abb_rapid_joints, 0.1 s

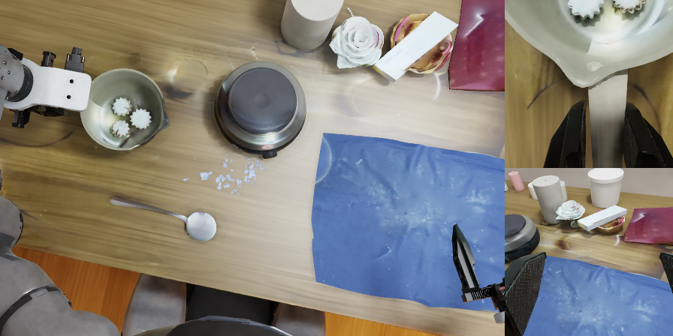R joints 5 -25 -58 -33 19 53 69, 230 -277 189, 89 38 -27, 37 -93 -7, 82. L joints -54 63 -43 57 0 -22 -77, 293 296 48, 7 -26 -96, -100 -8 -5, 20. Camera 141 33 870, 14 -2 -99, 21 -98 5
T_ROB_R: MoveAbsJ [4.7,-24.8,-58.0,-32.7,19.1,52.9,68.6], vmax, fine, tool0;
T_ROB_R: g_MoveTo 82.2;
T_ROB_L: MoveAbsJ [-54.4,62.6,-43.4,56.8,0.0,-22.1,-77.4], vmax, fine, tool0;
T_ROB_L: g_MoveTo 20.0;

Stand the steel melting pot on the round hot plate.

T_ROB_L: MoveAbsJ [-53.8,66.1,-42.2,48.3,-2.6,-16.1,-79.7], vmax, fine, tool0;
T_ROB_L: g_MoveTo 0.0;
